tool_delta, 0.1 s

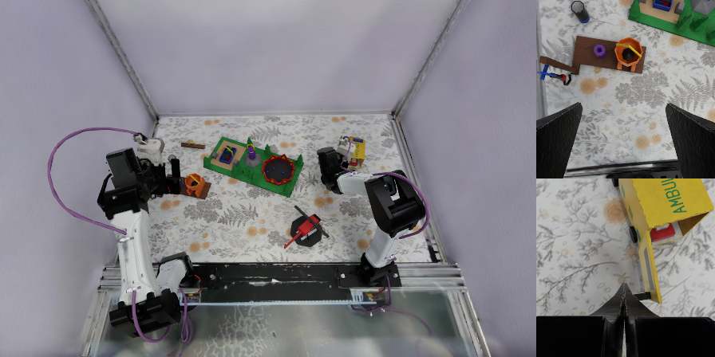R 265 908 584, 42 51 75, 87 -1 -49, 0. L -327 702 414, 6 64 76, 100 0 -8, 88. Camera 965, -2 86 51, 100 2 0

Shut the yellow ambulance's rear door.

R511511496502501500500 L500500500500500500501
